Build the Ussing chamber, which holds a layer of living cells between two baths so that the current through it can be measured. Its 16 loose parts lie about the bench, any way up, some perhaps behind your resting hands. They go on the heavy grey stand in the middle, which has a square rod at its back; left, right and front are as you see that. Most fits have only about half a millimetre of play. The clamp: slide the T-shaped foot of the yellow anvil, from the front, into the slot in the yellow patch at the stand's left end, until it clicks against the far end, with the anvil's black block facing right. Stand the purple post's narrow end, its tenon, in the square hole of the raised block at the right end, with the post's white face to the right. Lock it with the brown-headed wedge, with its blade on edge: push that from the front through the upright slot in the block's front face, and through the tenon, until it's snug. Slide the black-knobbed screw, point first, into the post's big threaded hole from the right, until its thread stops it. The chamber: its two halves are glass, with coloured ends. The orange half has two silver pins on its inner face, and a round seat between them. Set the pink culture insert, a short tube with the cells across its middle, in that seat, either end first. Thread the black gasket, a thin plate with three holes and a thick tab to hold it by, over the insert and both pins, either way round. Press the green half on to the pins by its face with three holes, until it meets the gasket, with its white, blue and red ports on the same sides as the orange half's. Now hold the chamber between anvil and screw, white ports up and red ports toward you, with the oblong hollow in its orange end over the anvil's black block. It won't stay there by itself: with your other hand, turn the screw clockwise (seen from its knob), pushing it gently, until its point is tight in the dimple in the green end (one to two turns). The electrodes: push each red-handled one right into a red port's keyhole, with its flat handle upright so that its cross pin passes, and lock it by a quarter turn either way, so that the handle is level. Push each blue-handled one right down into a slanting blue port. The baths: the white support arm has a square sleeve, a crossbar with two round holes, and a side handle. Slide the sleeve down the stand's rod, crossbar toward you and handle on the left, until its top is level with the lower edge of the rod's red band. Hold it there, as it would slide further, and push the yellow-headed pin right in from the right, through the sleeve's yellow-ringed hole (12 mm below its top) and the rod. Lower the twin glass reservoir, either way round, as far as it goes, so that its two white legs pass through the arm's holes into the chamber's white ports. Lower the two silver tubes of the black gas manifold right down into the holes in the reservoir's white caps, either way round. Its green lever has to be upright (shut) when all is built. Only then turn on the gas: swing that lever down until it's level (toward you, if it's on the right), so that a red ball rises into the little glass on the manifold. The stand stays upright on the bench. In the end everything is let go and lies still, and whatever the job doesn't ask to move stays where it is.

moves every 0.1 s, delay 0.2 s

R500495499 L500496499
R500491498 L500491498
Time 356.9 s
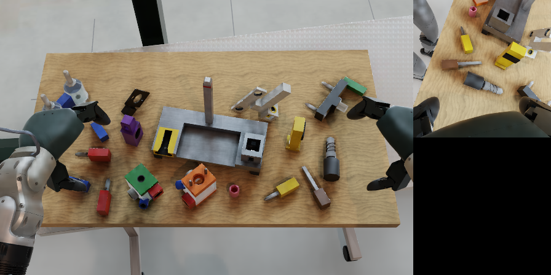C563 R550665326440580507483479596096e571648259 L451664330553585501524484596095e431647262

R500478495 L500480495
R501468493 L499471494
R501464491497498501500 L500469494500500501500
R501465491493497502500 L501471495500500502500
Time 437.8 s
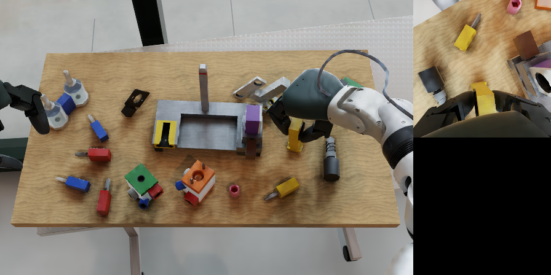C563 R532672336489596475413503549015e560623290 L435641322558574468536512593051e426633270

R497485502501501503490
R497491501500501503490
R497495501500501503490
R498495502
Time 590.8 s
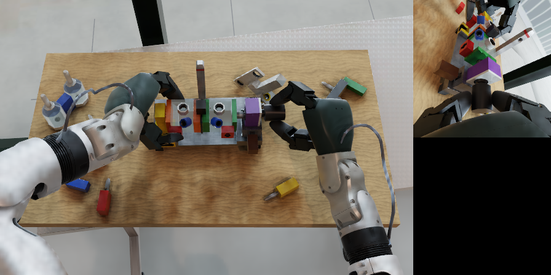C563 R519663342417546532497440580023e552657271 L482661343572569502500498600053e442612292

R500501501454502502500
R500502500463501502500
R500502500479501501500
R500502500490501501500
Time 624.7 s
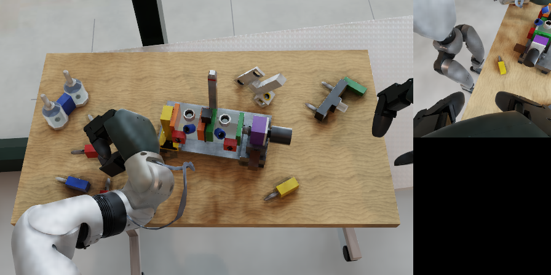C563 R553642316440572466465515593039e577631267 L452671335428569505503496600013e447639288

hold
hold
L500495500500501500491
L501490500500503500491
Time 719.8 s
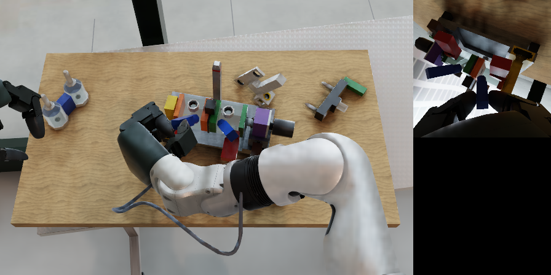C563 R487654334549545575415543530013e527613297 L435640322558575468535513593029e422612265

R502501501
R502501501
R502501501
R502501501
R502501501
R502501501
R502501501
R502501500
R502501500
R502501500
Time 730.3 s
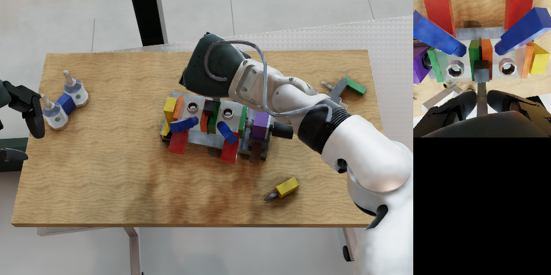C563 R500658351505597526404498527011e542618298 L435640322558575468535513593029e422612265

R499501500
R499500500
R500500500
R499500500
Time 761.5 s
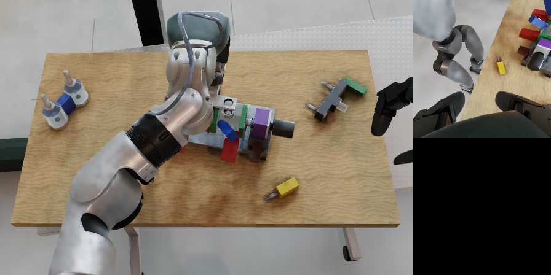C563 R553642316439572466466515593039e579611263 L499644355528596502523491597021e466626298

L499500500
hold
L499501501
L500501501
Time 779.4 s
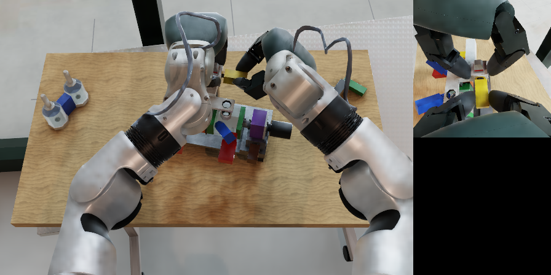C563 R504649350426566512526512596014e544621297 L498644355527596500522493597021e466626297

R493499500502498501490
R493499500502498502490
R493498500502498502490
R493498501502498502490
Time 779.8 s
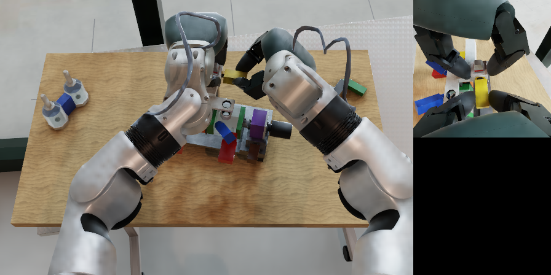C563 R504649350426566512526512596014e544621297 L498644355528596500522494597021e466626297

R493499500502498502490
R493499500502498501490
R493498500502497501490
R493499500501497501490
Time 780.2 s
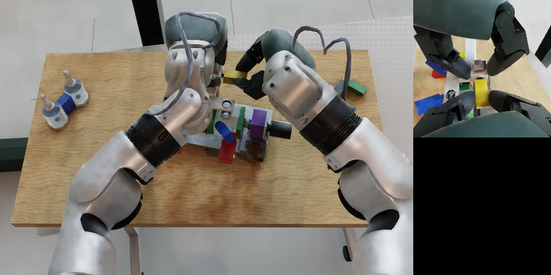C563 R504649350426566513526511596014e543621297 L498644355528596500522494597021e466626297

R493499500501497502490
R493499500502498502490
R493499500502498502490
R493498500502498502490
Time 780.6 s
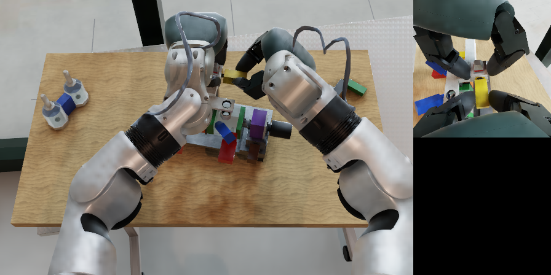C563 R504649350426566512526512596014e543621297 L498644355528596500522494597021e466626297

R493498500502497501490
R493499500502497501490
R493499500501497502490
R493498500502497502490
R493499500502498501490 L500500500500500500520
R493498501502498501490 L500500500500500500520
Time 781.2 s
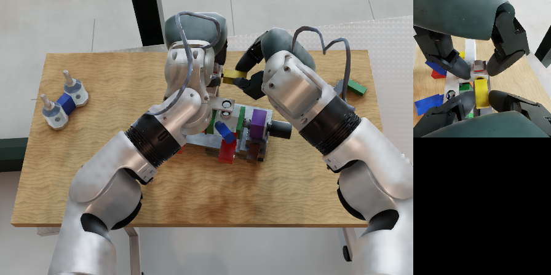C563 R504649350426566513526512596014e543621297 L498644355528596500522494597021e466626298

R493499501502498501490 L500500500500500500516
R494499501501497502490 L497502501500499500510
R494499501501497502490 L495503502500498500508
R494499501501498501490 L495503502500498500506
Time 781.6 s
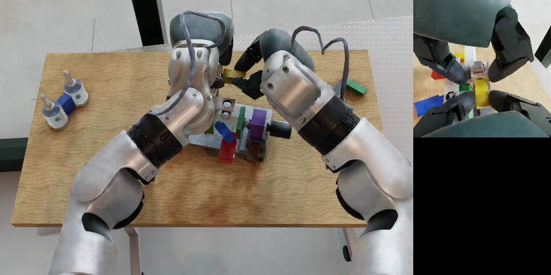C563 R503649350426566513526511596014e543621297 L500643354528596500524493597028e466626298

R494499501 L496503501499498500505
R494499500 L497503501499499500505
R495499500 L497503501499499500505
R495499500 L498502500499500500505
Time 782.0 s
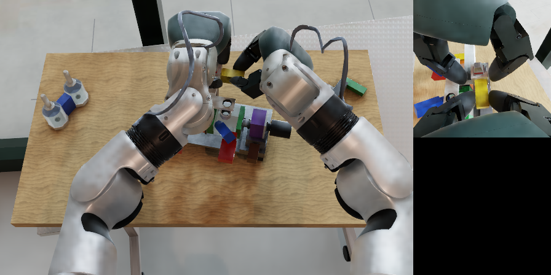C563 R503649350425565512526512596014e543621297 L499644354528596500523493597029e466626298

R495499500 L499501500500500500505
R495499500 L500501500500500500505
R495499500 L500500500500500500505
R495499500 L500500500500500500505
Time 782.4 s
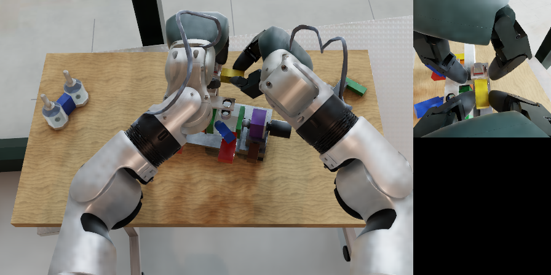C563 R503649350425565512526512596014e542621297 L499644355528596500523493597029e466626298

R495499500 L500500500500500500505
R495499500 L500500500500500500505
R495499500 L500500500500500500505
R495499500 L500501500500500500505
R495499500 L500500500500500500505
R495499500 L500500500500500501505
R495499500 L500500500500500501505
R495499500 L500501500500500501511
R495499500502498501490 L500500500500500500511
R495499500 L499496500500500500509
R495499500 L498491499499500500508
R495499500 L493483499499500499507
R495499500 L491476499500501498506
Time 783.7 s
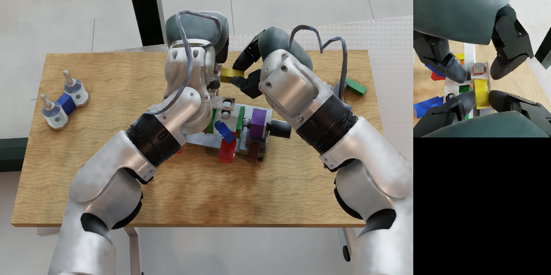C563 R503649351426566513526511596014e542621297 L498643354528596499522495597034e465625298

R495499500501498501526 L482478492498503495505
R495499500501498501526 L475482486497504493505
R497496499501498501519 L463488477496504491505
R507493499499501499514 L458491471494505490505
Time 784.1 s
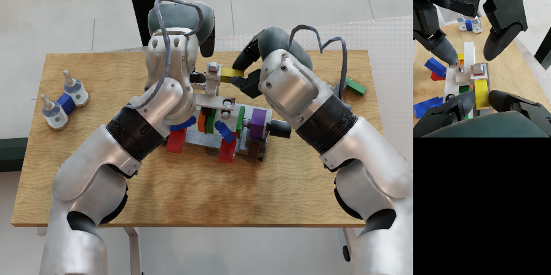C563 R500648350424564511523510597021e542620297 L490638353530595496522497598035e457624296

R510486498499501498510 L452493467494506489505
R512481497499501498508 L452492466495507489505
R517488491498500494522 L450493466496507489505
R520496485497500491521 L450493467496507489505
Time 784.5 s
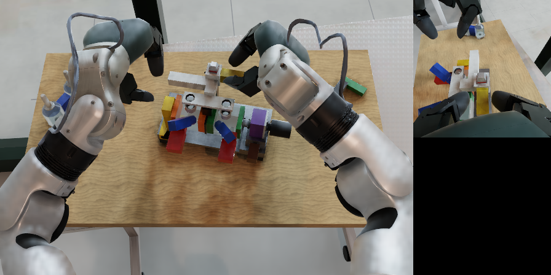C563 R503642350425565513523507597031e544618297 L468640341541590484524506597035e438627286

R524508476497500488517 L451493468497506489505
R526516470497499486511 L451493470497506488505
R524521470497499486508 L456493474498505489500
R519521473498499487507 L460493478498504489500
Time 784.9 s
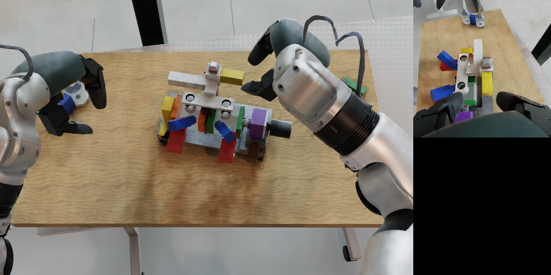C563 R511644344434574512524505597043e549618296 L451641331548584475528512595036e428628275

R510522481498500490506 L468493483499504491500
R505521488498501492505e503507498 L473494486499503492500
R501516494498501496505e500501500 L481495490499502494500
R499515495496501499500 L487496493499501495500
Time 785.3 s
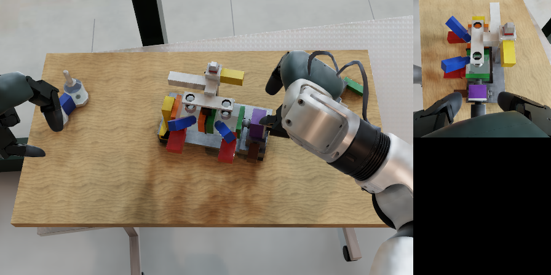C563 R515651338445583512523500597046e553622294 L438641324555578469533514593036e424628268

R500509497497501500500 L493496497500500496500
R502506498 L496495499
R503505498 L498495499
R503505497 L499495500
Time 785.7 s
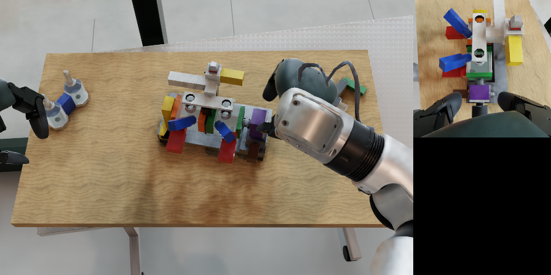C563 R514654337446583512522501597046e552622294 L435642322557575467535515593036e423628267

R503504497 L500495500
R503504497 L500495500
R502503498 L500496500
R502502499 L500498500
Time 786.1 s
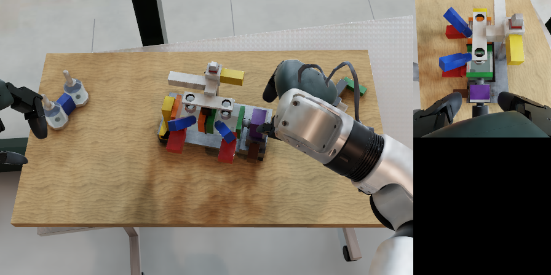C563 R514654337446583511522502597046e553622294 L435641322558575467535514593036e423627267

R502501500
hold
hold
hold
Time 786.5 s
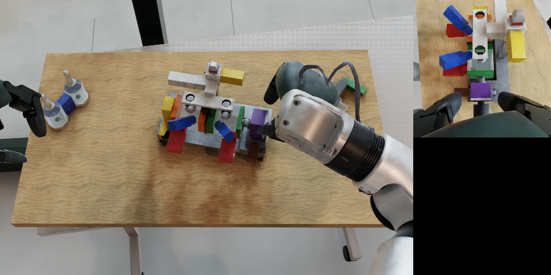C563 R515655337446584510523503597046e552623294 L435640322558575468535513593036e423627267

hold
R497504500500500498500
R494507501500500496500
R492511501501500496500
R493512502501500497500
R497508504e496498502
R499503505503501499500e499493501
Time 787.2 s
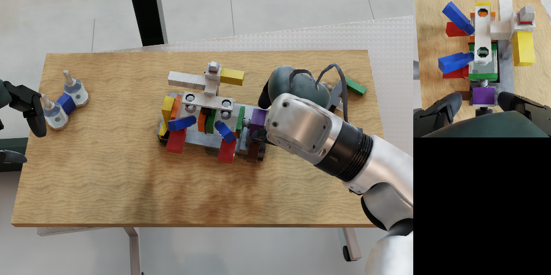C563 R512659336448585508522505597046e550623295 L435640322558575468535513593036e423627267

R498502501500500500488
R497502499500500500488
R499499500501500500492
R499499500501500500495
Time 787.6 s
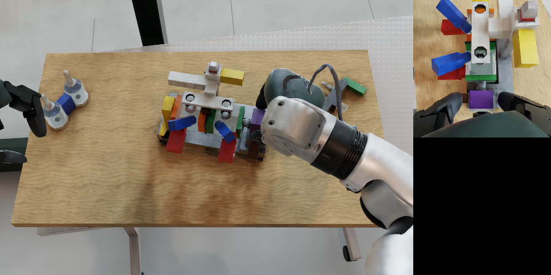C563 R512660337450586510523503597042e550623295 L435640322558575468535513593036e423627267

hold
hold
hold
hold
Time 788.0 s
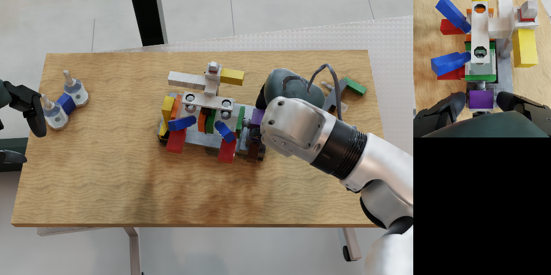C563 R512660337450586511524502597039e549623295 L435640322558575468535513593036e423627267

R499500500500500500463
R499500500500500500463
R500500500500500500478
R500500501500500500478
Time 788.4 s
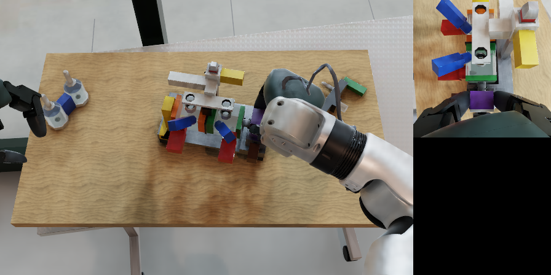C563 R512660337450586510523502597026e549623295 L435640322558575468535513593036e423627267

R500500501500500500478
R500500499
R499500498
R498500495
R498500493
R497499491499500501490e502497500
R495499490e501495500
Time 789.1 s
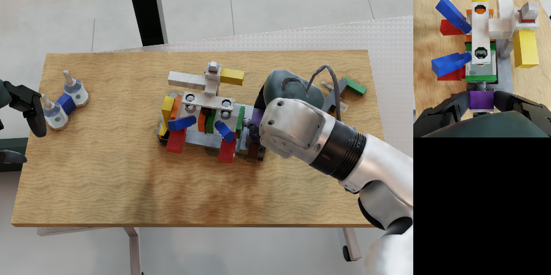C563 R512660337450586512525500597026e549623295 L435640322558575468535513593036e423627267

R495500489
R495500490498500501490
R494500489
R493500489e500494501
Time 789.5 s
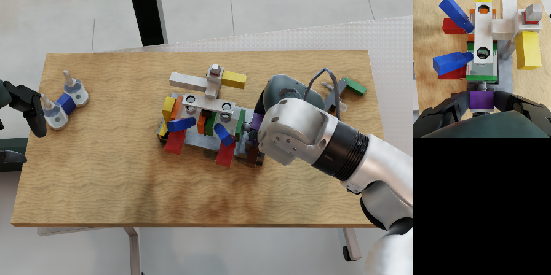C563 R511660335450586514526500597026e550623295 L435640322558575468535513593036e423627267

R493500489498499501490e502490501
R492501488
R492500489
R492500490497498502490
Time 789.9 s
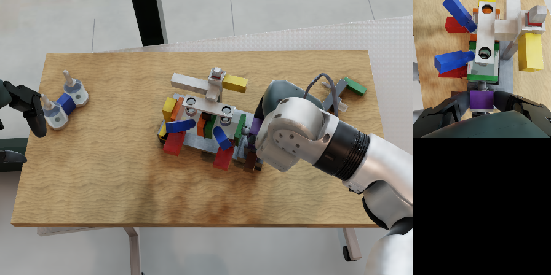C563 R511660332451586515528499596026e550623295 L435640322558575468535513593036e423627267

R493500493497498502490
R494500496497498502490e501486501
R494500497498497502490e501486501
R494500497498498502490
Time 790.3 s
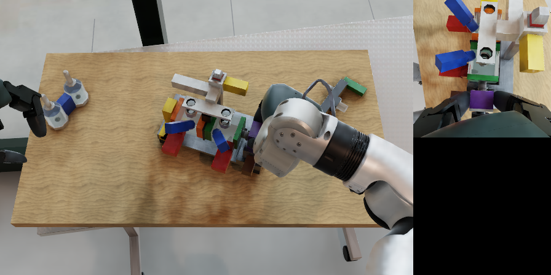C563 R511660331452586514528500596026e551621295 L435640322558575468535513593036e423627267

R494501497499498502490
R494500497499498502490
R494500497499498502490
R494500497
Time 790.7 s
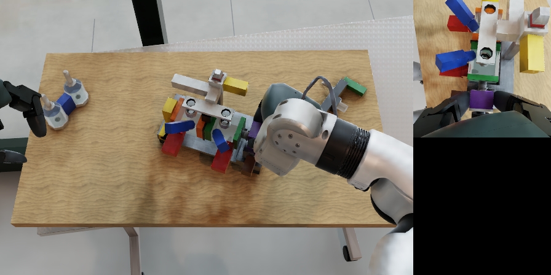C563 R511660331452586513528500596026e551619295 L435640322558575468535513593036e423627267

R495500497
R496500498
R497500498
R497500498
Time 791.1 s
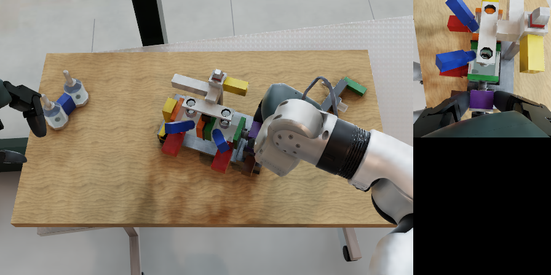C563 R511660331451586514527500596026e551619295 L435640322558575468535513593036e423627267

R497500498
R497500498
R497500498
R497500498
R497500498
R497500498
R497500499
R497500499499499501534 L499501503501498504520
R497500499499499501534 L499501505502495507520
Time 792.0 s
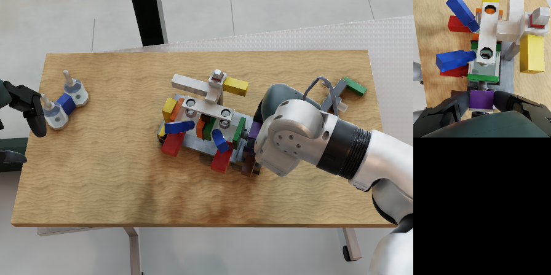C563 R511660331451586513527501596026e551619295 L435640322558575468535513593036e423627267

R499495498499499501525 L496505517503490515516
R506491500500501499517 L494508527505486520511
R512483499500500499511e510480496 L491513540506482525508
R517477499500498499508e515475493 L489518547506479528507
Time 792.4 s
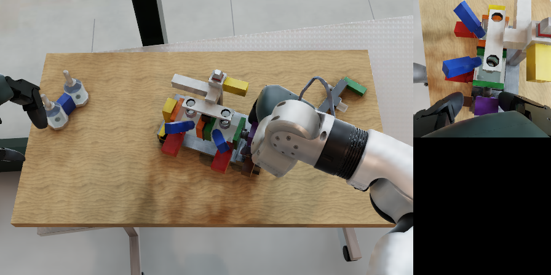C563 R508658330448585510524504597046e552617295 L434641327550583477523512596049e424627270

R529479496499493501506 L486522550506477529506
R539484493497489502505 L482525549505475530505
R554482493500484503505 L483525541505477528505
R559481490500480504505 L483524534504480527505
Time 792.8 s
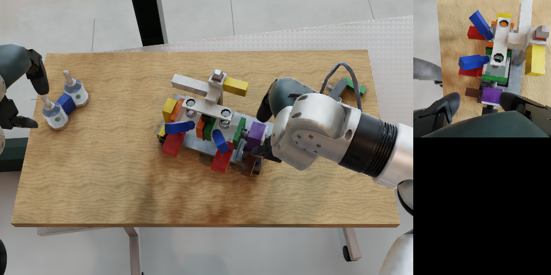C563 R516651326444583501516510598049e560610289 L432646344525597494497507600051e431627279

R561485488501478503500 L487523521503485521505
R557489486500477503500 L490522511502490515505
R551493488499479502500 L494516504502495509505
R549495490499482502500 L497512502501498505500
